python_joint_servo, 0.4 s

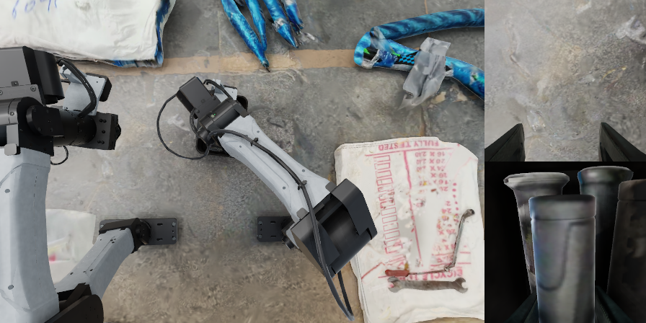R joints 40 103 70 -49 7 47, 281 -2 55, 18 -1 -98, -13 -99 -1, 32. L joints 9 77 71 -74 3 17, 250 242 171, 18 -3 -98, -14 -99 0, 52. Camera 150 7 714, 6 -11 -99, 0 -99 11
right.servo_j([0.702, 1.798, 1.222, -0.860, 0.127, 0.823])
right.gripper.move(0.032)
left.servo_j([0.156, 1.345, 1.240, -1.296, 0.056, 0.297])
left.gripper.move(0.052)

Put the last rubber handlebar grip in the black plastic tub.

right.servo_j([0.700, 1.824, 1.240, -0.886, 0.124, 0.820])
right.gripper.move(0.047)
left.servo_j([0.156, 1.346, 1.240, -1.296, 0.056, 0.297])
left.gripper.move(0.053)
